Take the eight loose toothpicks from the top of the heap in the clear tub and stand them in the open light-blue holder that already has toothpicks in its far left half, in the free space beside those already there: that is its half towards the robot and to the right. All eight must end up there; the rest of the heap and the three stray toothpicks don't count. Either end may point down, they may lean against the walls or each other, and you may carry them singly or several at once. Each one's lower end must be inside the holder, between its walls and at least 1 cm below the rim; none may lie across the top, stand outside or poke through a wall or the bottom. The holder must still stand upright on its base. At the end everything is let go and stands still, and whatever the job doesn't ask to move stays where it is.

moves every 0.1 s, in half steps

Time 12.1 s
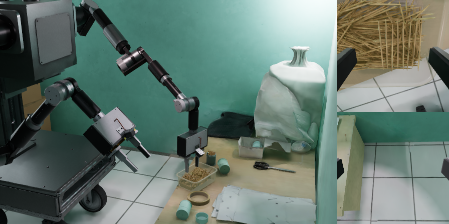C520 R479634506569569477466502406082e365645536 L522708635499600501434500425060e464595691 E500556

R498482501 L503510497505500507500
R498480501 L505510496506500506500
R498480501 L502512499
R498482501 L503510497505500507500
R498482501 L503508497
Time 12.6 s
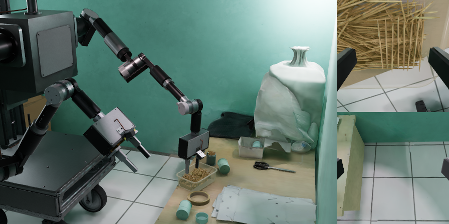C520 R479635506569569477466502406082e373653533 L522709635495600504434500425060e466602689 E500556

R498480501 L505508496506500504500
R498480501 L502508499
R498480501 L503508497504500505500
R498480501 L505510496505500507500
R500480500 L503512497499500498500
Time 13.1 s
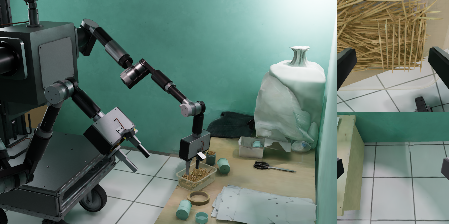C520 R479634506569568477466502406082e381658530 L522711635492600506434500425060e467609690 E500556

R498482501 L503512497492500490500
R496478501 L500506500487500487500
R498480501e525494491 L499510504490502491500e521594592
R500492500e519506493 L498508507e512540534
R502504499 L503506501
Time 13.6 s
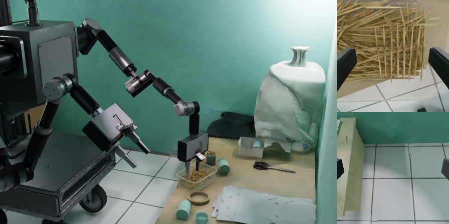C520 R479631506569568476466502406082e381656530 L522712634499600501433500426060e470624704 E500556

hold
hold
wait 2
L500504500500498500500
L499508498
L499510498497498499500
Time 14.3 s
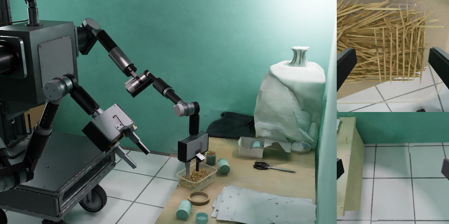C520 R479631506569568476466502406082e381656530 L522713634499600500434499425060e470624704 E500556

L500512500
L500510500
L502508499
L502510499
L499510498
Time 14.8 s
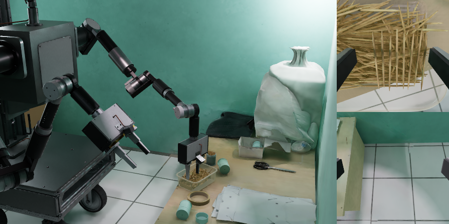C520 R479631506569568476466502406082e381656530 L523715634499600499434499424060e470625704 E500556

L497508497
L496506495
L496506495
L496508495
L496508495
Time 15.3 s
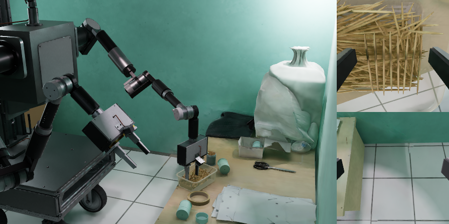C520 R479631506569568476466502406082e381656530 L522716632499600499435499424060e469625703 E500556

L496508495
L497508497
L499508498
L500508500
L500508500
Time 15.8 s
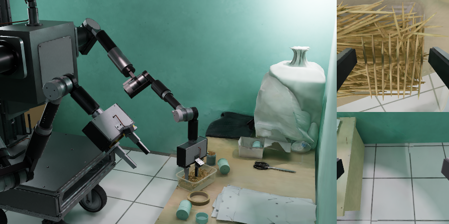C520 R479631506569568476466502406082e381656530 L521718632500600499434499424060e469624701 E500556

L500510500
L500510500
L500508500
L500500500
L500500500
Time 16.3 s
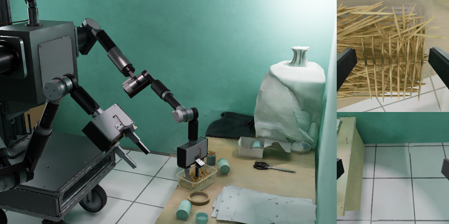C520 R479631506569568476466502406082e381656530 L522718631500600499434500425059e468624700 E500556

hold
L500502500
L498500501
hold
hold
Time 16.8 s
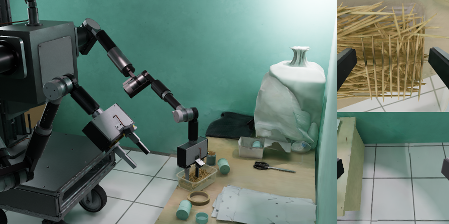C520 R479631506569568476466502406082e381656530 L522718631500600499434499425059e468624701 E500556

hold
hold
L503502503500500500487
L505502507500500500487
L505500507
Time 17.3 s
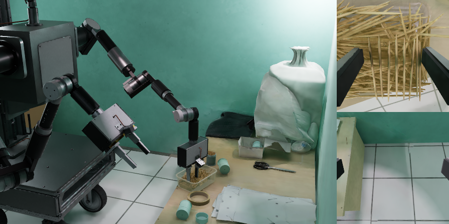C520 R479631506569568476466502406082e381656530 L523718632500600499434499425048e469624701 E500556

L506502506
L506502504
L504500505500500500487
L505500507500500500487
L507502508
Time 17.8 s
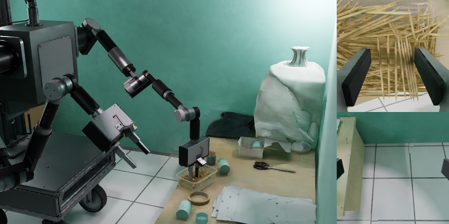C520 R479631506569568476466502406082e381656530 L524718634500600499434500425035e469624702 E500556

L504504505
L501502504500500500490
L504500505500500500491
L503502503500500500491
L500502500498500501493
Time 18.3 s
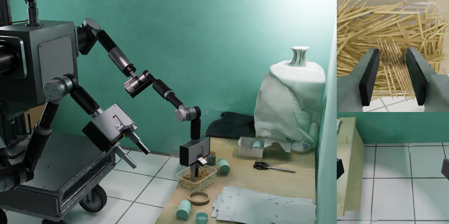C520 R479631506569568476466502406082e381656530 L525718635500600499434499425021e470624703 E500556

L500500500500500500494
L500502500500500500495
L500502500500500500493
L500502500500500500494
hold
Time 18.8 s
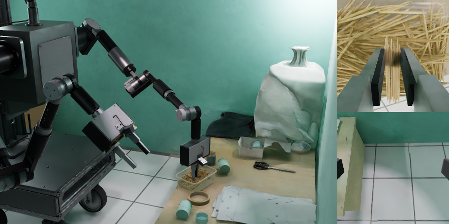C520 R479631506569568476466502406082e381656530 L525718635500600499434499425012e470624703 E500556

hold
hold
hold
L500500500
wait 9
L501494502
L501486502499498498500
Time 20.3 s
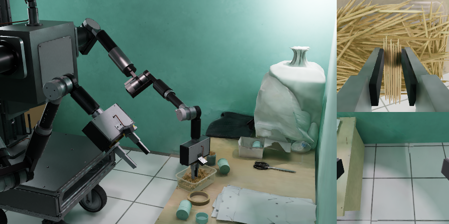C520 R479631506569568476466502406082e381656530 L525717635500600499434499425014e470626706 E500556

L504480505495494487500
L507476508490492478500
L507478519490492476500
L509476525491490474500
L510476528491490474500e476564564
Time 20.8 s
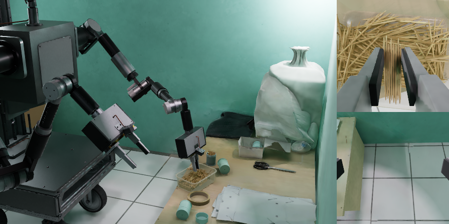C520 R478631506569568476466502406082e381656530 L527709639522597491442506419014e470638724 E500556

L511474530489490474500e467564556
L511476530488488477500
L512478534490490476500
L514478535491490474500
L512478536491490474500e458550544
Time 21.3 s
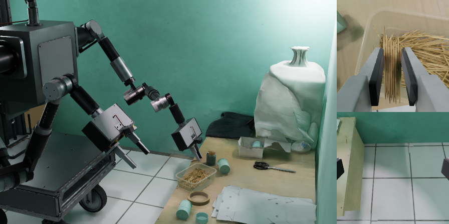C520 R478631506569568476466502406082e381656530 L532701648547587486454511412014e464651740 E500556

L512480534489490474500e450552539
L509484533487488475500
L512484534489488474500
L511484532491490474500
L509484531491490474500e452538527
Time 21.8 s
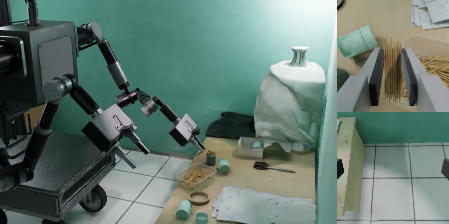C520 R478631506569568476466502406082e381656530 L536695656570569484467512406014e453660750 E500556

L509486531490488476500e446540521
L508490529490488476500
L510488528491490474500
L509488526489490474500
L509488525489488474500e455526511
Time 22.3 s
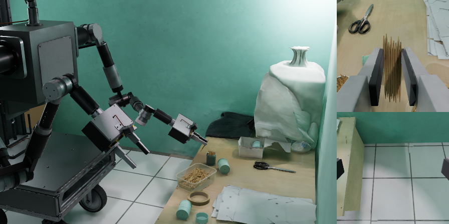C520 R478631506569568476466502406082e381656530 L540689664587547486480508402014e442667756 E500556

L507496525494492483500e463520509
L507502527497496492507
L510498528497496492500
L511498526497496492500
L511498526497496492500
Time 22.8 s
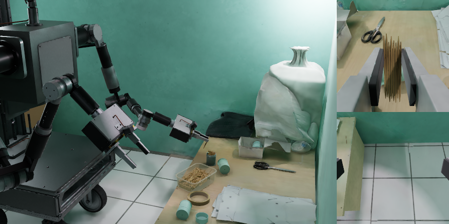C520 R478631506569568476466502406082e381656530 L542688670591539488485506401014e438669760 E500556

L511496526497496491500
L507498519497498492500
L507506519498498494500
L509510520497496492500
L510510522497496492500
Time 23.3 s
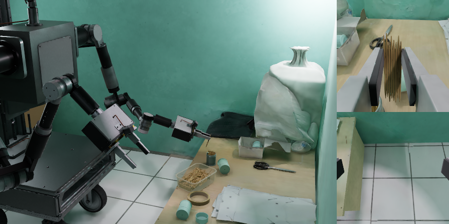C520 R478631506569568476466502406082e381656530 L544688676595530490489504401014e436670764 E500556

L507508519498498494500
L506508517498498494500
L505508515498498494500
L505508515498498494500
L506506513
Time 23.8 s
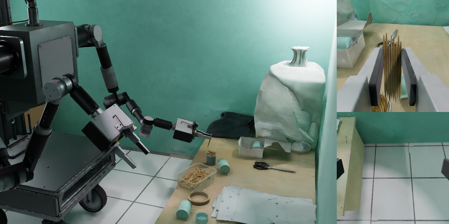C520 R478631506569568476466502406082e381656530 L546690680596525491491502400014e434670767 E500556

L506506511499498496500
L503506509e490506497
L503508508499498498500
L503508508
L502508506499498496500
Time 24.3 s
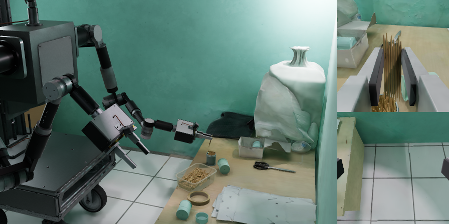C520 R478631506569568476466502406082e381656530 L547691683597522493492501400014e433671767 E500556

L504506505
L502508506499500498500
L503506508499498496500
L503506508
L504506505499500498500
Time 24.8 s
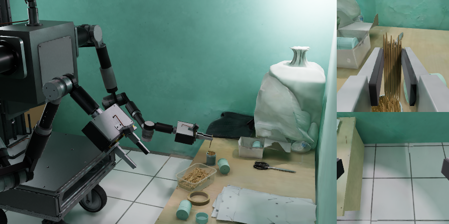C520 R478631506569568476466502406082e381656530 L548693684598520494493501400014e432671767 E500556

L504506505499500496500
L503508508
L502506506499498498500
hold
hold
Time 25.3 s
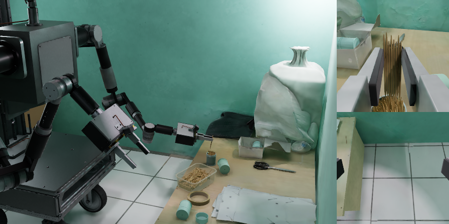C520 R478631506569568476466502406082e381656530 L548694685598518494494500400014e432671767 E500556

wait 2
L497512503
L494520506
L495514504
L498516501
L500520500
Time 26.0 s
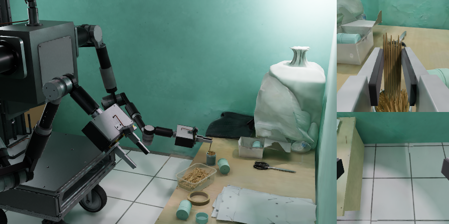C520 R478631506569568476466502406082e381656530 L548698686598517495495500400014e431671768 E500556

L498518501
L498516501
L500516500
L500516500
L500514500
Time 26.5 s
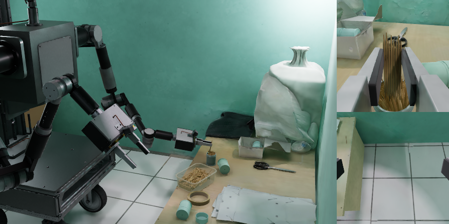C520 R478631506569568476466502406082e381656530 L548702687598517495495500400014e431671767 E500556

L500512500
L497512499
L497512499
L500510500
L500510500
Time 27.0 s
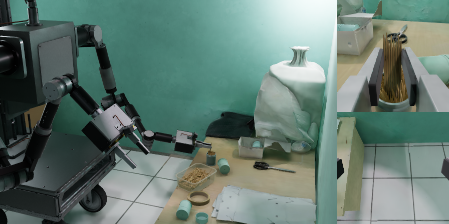C520 R478631506569568476466502406082e381656530 L547705687598517495495500400014e431671766 E500556

L500510500
L499510498
L499510498
L500510500
L500510500
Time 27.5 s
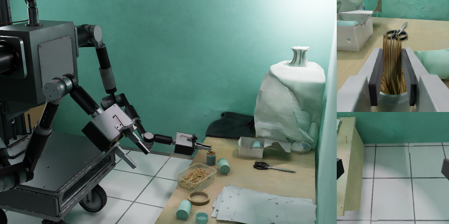C520 R478631506569568476466502406082e381656530 L547707687598518495495500400014e431672766 E500556

L498510501
L500508500
L500504500
hold
hold
hold
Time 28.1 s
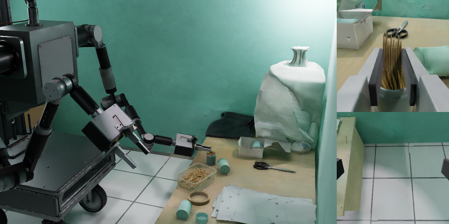C520 R478631506569568476466502406082e381656530 L547708687598518495495500400014e431672765 E500556

L499502498498500501514
L499502498498500501514
hold
hold
hold
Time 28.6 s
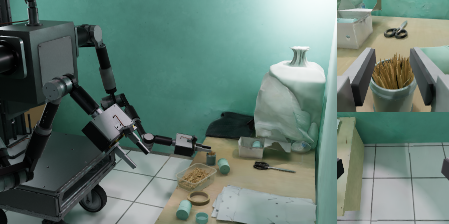C520 R478631506569568476466502406082e381656530 L547708687598518495495500400028e431672766 E500556

hold
L494486502
L488470502
L469446502
L451430504
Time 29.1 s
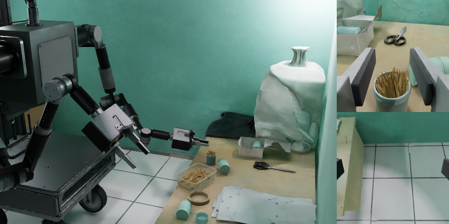C520 R478631506569568476466502406082e381656530 L542699687598517495495499400028e428672769 E500556

L438436505
L432444505
L460474501
L491498499
hold
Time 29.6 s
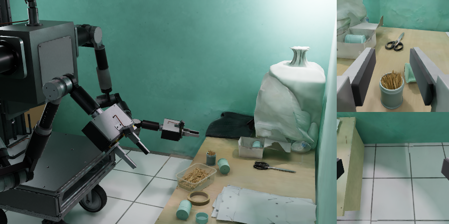C520 R478631506569568476466502406082e381656530 L532689687598518495495499400028e422673773 E500556

hold
hold
hold
hold
hold
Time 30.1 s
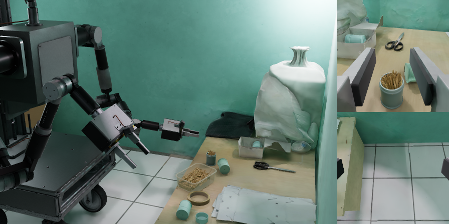C520 R478631506569568476466502406082e381656530 L532689687598518494495499400028e422673773 E500556

hold
hold
hold
hold
hold
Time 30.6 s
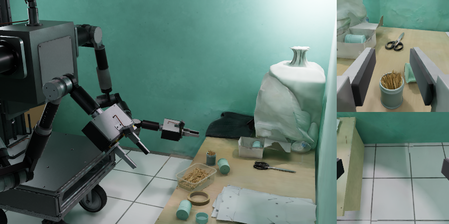C520 R478631506569568476466502406082e381656530 L532689687598518494495499400028e422673773 E500556

done
